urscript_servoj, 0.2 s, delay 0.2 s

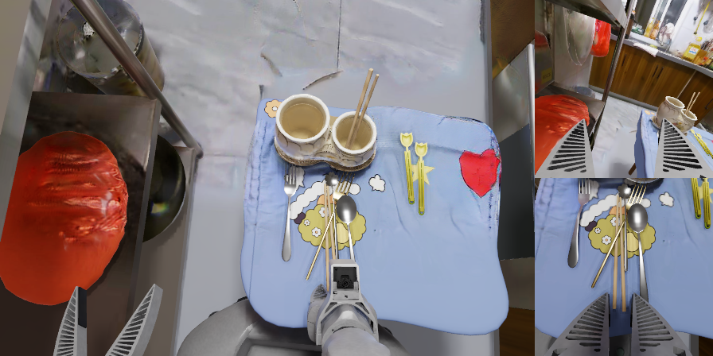R joints 68 15 -157 -128 -164 29 -11, 361 -60 19, 26 2 -97, 9 -100 0, 35. L joints 126 -17 -9 -163 -16 23 -14, 333 257 230, 92 -1 -38, 11 -95 30, 119. Camera 374 3 857, 22 9 -97, 9 -99 -7
servoj([1.1898, 0.2559, -2.7377, -2.2394, -2.8649, 0.5022, -0.1905]) # right
rq_move(180) # right
servoj([2.2042, -0.2940, -0.1616, -2.8528, -0.2877, 0.4054, -0.2434]) # left
rq_move(2) # left

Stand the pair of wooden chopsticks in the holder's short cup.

servoj([1.1812, 0.2571, -2.7387, -2.2382, -2.8684, 0.5113, -0.1885]) # right
rq_move(179) # right
